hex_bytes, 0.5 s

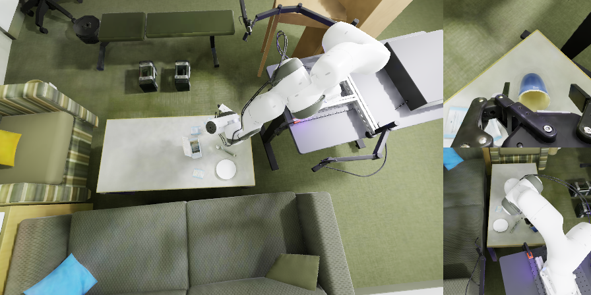R 73 1130 506, 37 81 45, 77 0 -64, 87. Camera 1251, 0 96 28, 100 0 0

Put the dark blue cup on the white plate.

7C57FC8547F780081B011
